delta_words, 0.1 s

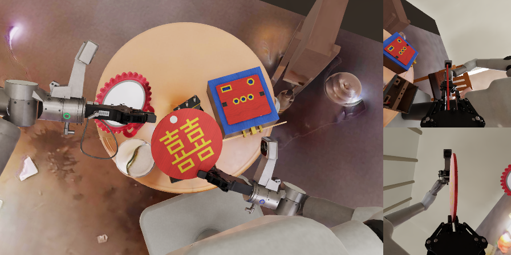R 22 833 88, -90 -37 23, -24 87 43, 5. L -91 738 202, 95 29 -4, 25 -86 -44, 22. Camera 1176, 0 97 24, 100 0 0

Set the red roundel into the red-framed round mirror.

R left 1 up 2 near 1 ccw 1 close 5 L left 1 down 1 tipaway 0 open 1
